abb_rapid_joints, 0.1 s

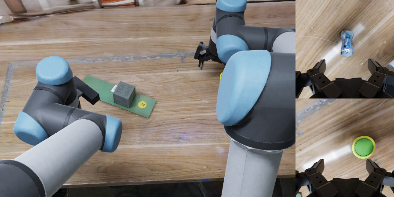R joints -188 -62 98 -125 -90 19, 629 -202 74, 0 0 -100, -45 -89 0, 85. L joints -199 -87 131 -134 -90 25, 424 242 79, 0 0 -100, -71 -71 0, 85. Camera -104 66 1009, 56 -4 -82, -7 -100 0
T_ROB_R: MoveAbsJ [-187.6,-62.3,97.7,-125.3,-89.8,19.0], vmax, fine, tool0;
T_ROB_R: g_MoveTo 84.8;
T_ROB_L: MoveAbsJ [-199.4,-87.1,131.0,-133.8,-90.1,25.5], vmax, fine, tool0;
T_ROB_L: g_MoveTo 84.8;

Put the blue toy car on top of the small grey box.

T_ROB_R: g_MoveTo 84.9;
T_ROB_L: MoveAbsJ [-199.3,-87.2,131.4,-133.9,-90.1,25.7], vmax, fine, tool0;
T_ROB_L: g_MoveTo 85.0;
